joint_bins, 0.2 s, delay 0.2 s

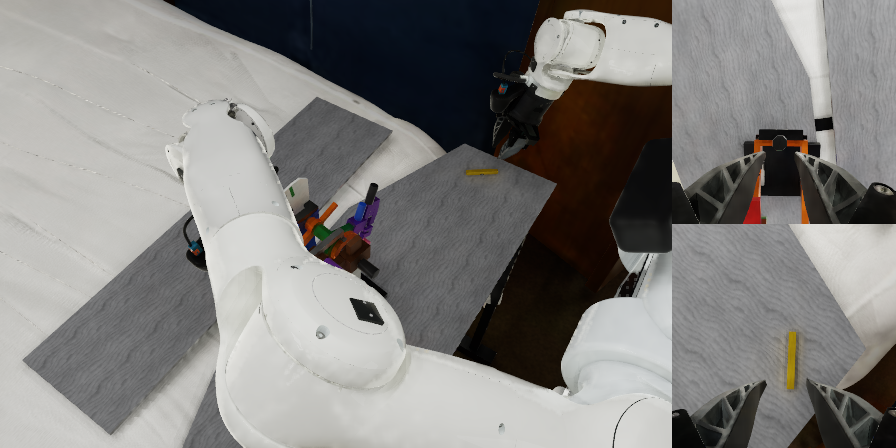R joints 8 11 -20 -102 30 40 57, 313 -450 221, 21 19 -96, 66 -75 0, 40. L joints -35 -63 41 -81 135 -26 73, 462 133 349, -1 -4 -100, 99 -16 0, 25. Camera 108 450 1038, 36 -52 -78, -82 -57 0

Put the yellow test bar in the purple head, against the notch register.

128 128 128 127 128 128 128 127 128 128 128 128 128 128 128 80
